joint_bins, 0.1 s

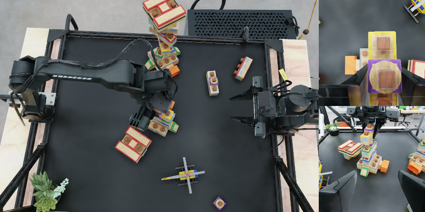R joints 0 14 22 -28 0 1, 3 -235 200, 1 94 -33, 100 -2 -1, 57. L joints 4 110 97 -54 10 24, -4 4 156, -16 -39 -91, -92 39 0, 31. Camera -223 -13 959, 28 2 -96, 5 -100 0

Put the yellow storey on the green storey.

128 128 128 128 128 128 184 128 128 127 129 128 128 0
